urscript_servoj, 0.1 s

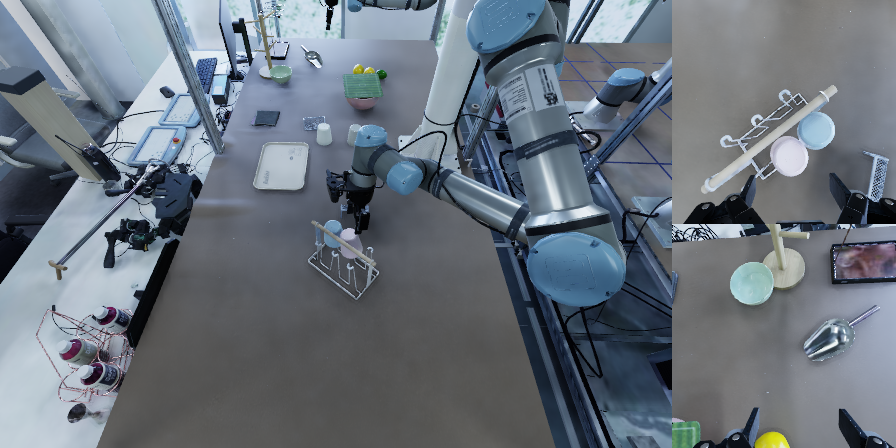R joints 89 -95 100 -81 138 12, 496 -766 245, 15 7 -99, -3 -100 -7, 88. L joints -49 -71 -131 -99 -112 -66, 348 550 209, 11 15 -98, 27 -96 -12, 88. Camera 376 1125 1004, 3 -58 -81, -100 -4 -1
servoj([1.5588, -1.6534, 1.7438, -1.4142, 2.4007, 0.2149]) # right
rq_move(0) # right
servoj([-0.8521, -1.2475, -2.2949, -1.7263, -1.9562, -1.1522]) # left
rq_move(0) # left

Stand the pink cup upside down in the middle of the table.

servoj([-0.8323, -1.2818, -2.2589, -1.6917, -1.9500, -1.1737]) # left
